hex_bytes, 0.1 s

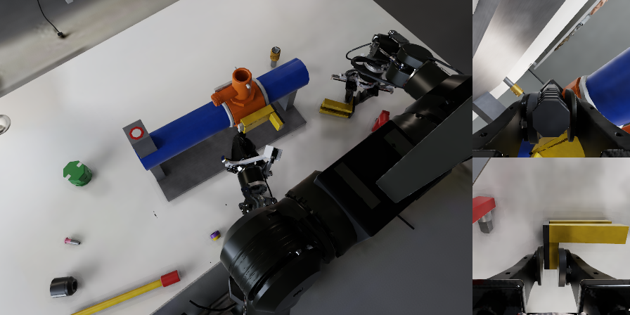R 330 831 507, -7 99 -8, -97 -5 23, 18. L 13 761 349, -23 17 96, -71 -71 -4, 23. Camera 852, 0 93 37, 100 0 0

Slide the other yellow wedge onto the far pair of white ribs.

7E48327537F77CD7ECF4B800800800800800800E2A
